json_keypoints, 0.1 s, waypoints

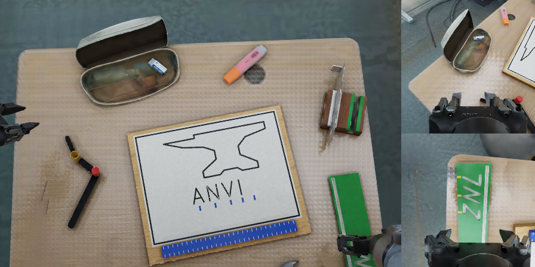R 256 -286 60, 30 2 -95, -9 100 0, 87. L 501 375 170, 37 -44 -82, -77 -64 0, 43. Camera 110 50 1324, 28 -1 -96, -4 -100 0
{"right": {"points": [219.8, -288.7, 174.3, 261.1, -339.2, 60.3, 251.7, -232.8, 59.8]}, "left": {"points": [456.7, 428.6, 268.3, 477.1, 355.1, 170.4, 525.5, 395.8, 170.4]}}

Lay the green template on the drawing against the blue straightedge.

{"right": {"points": [221.3, -290.3, 165.0, 262.6, -342.0, 51.1, 253.2, -234.1, 50.2]}, "left": {"points": [457.1, 428.8, 268.4, 476.7, 354.9, 170.5, 525.9, 396.1, 170.3]}}
